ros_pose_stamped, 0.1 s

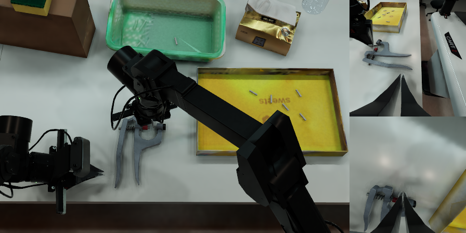R 349 40 20, 9 2 -100, 30 -95 0, 3. L 218 149 40, 7 -82 -57, -100 -8 -1, 0. Camera 3 3 850, 39 -2 -92, 0 -100 2
right_pose: {position: {x: 0.3489, y: 0.0402, z: 0.0204}, orientation: {x: -0.987, y: -0.152, z: -0.045, w: 0.005}}
right_gripper: {position: 0.0025}
left_pose: {position: {x: 0.2176, y: 0.1493, z: 0.0402}, orientation: {x: 0.649, y: -0.602, z: 0.344, w: 0.315}}
left_gripper: {position: 0.0000}

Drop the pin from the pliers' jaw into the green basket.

right_pose: {position: {x: 0.3587, y: 0.0367, z: 0.0620}, orientation: {x: -0.987, y: -0.148, z: -0.065, w: 0.011}}
right_gripper: {position: 0.0000}
left_pose: {position: {x: 0.2187, y: 0.1450, z: 0.0411}, orientation: {x: 0.684, y: -0.571, z: 0.341, w: 0.299}}
